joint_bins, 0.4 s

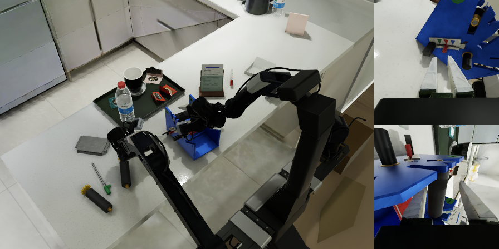R joints 48 138 -86 -17 -39 -62, 467 13 125, 87 6 -49, 49 -7 87, 56. L joints -7 156 -110 21 -70 26, 481 119 60, 1 -95 -30, -73 -22 65, 18. Camera -235 649 1148, 48 -45 -75, -69 -73 0

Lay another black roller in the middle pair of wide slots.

136 112 147 128 122 134 147 128 128 128 128 128 128 46
